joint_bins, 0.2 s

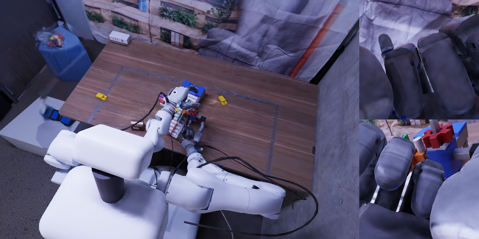R joints -19 -70 -95 -135 -172 28 34, 462 -99 119, 96 2 29, -13 -87 48, 65, tips -59 -126 242, -54 -204 242, -19 -136 143, 4 -133 146, 21 -137 140. L joints 51 8 53 -123 83 53 -22, 524 -75 239, 44 -37 -82, 85 46 25, 54, tips -87 134 218, -87 199 218, -35 142 113, -14 142 110, 7 145 107. Camera -170 -242 1221, 48 18 -86, 34 -94 0

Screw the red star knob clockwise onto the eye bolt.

128 128 128 128 128 128 128 178 128 128 128 128 128 128 128 128 128 128 128 128 128 128 128 142 127 123 134 102 125 160 152 128 128 128 128 128 128 128 128 128 128 128 128 128 128 128
